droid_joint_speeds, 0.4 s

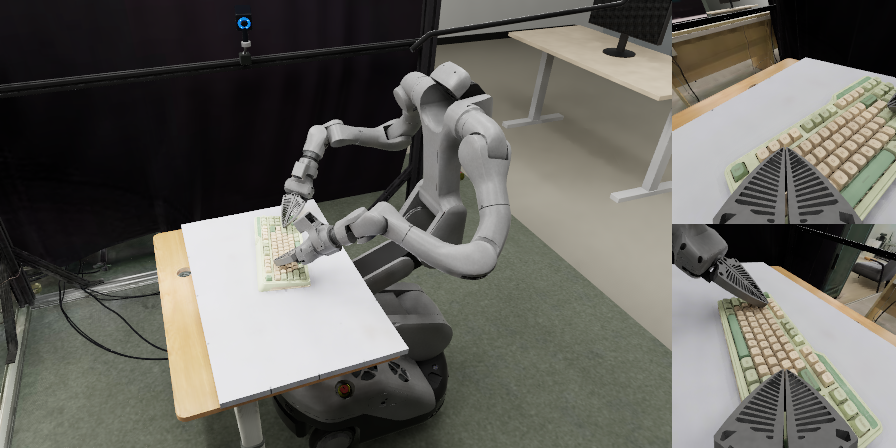R joints -108 -33 15 -133 -1 -40 57, 462 -181 73, 55 56 -62, 79 -60 16, 0. L joints 70 47 34 -129 -47 54 7, 534 5 69, 60 -52 -61, -71 -70 -10, 0. Camera 790 1256 1074, -28 -78 -56, -94 34 0

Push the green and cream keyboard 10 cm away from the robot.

[-0.04, 0.02, -0.01, 0.07, -0.01, 0.11, -0.03, 1.00, 0.40, 0.45, -0.07, -0.13, 0.22, -0.75, -0.37, 1.00]
